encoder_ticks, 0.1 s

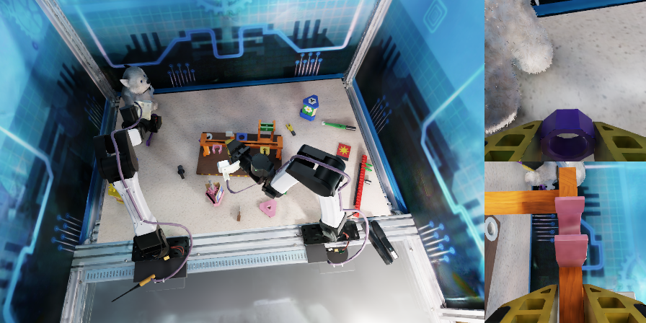R joints 50 111 36 75 14 -90, 332 33 146, 80 60 0, 0 0 100, 14. L joints 11 128 77 13 20 14, 570 361 37, 80 -19 -58, -23 -97 0, 31. Camera -185 9 982, 46 -2 -89, -9 -100 -2
2619,3315,2455,2904,2207,1025,14,2178,3507,2930,2200,2273,2207,31

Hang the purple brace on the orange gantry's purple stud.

2619,3315,2455,2904,2207,1025,0,2181,3467,2943,2149,2281,2212,0
